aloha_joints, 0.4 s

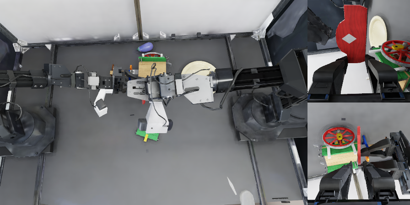R joints 0 8 -1 -21 70 -83, 75 -17 224, 34 24 -91, 0 97 25, 17. L joints 23 4 43 40 -38 61, 120 4 179, 0 -97 -26, -3 26 -97, 29. Camera -162 -30 810, 31 -1 -95, -6 -100 -1
[0.409, 0.072, 0.750, 0.699, -0.660, 1.072, 0.46, -0.004, 0.143, -0.018, -0.371, 1.214, -1.445, 0.28]

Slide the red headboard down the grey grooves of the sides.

[0.412, 0.090, 0.746, 0.699, -0.678, 1.079, 0.00, -0.004, 0.143, -0.018, -0.371, 1.213, -1.446, 0.28]
